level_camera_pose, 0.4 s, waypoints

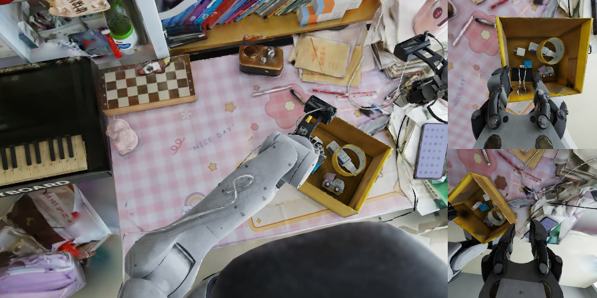R 448 790 365, -12 97 22, 89 0 45, 29. L 223 878 269, 41 83 37, 80 -13 -58, 42. Camera 1032, 0 96 28, 100 0 0
R612697341488597522589500545029 L556719317541583537580487442042

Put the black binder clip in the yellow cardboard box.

R612698341488597523590500544029 L567729313541583537580487441000
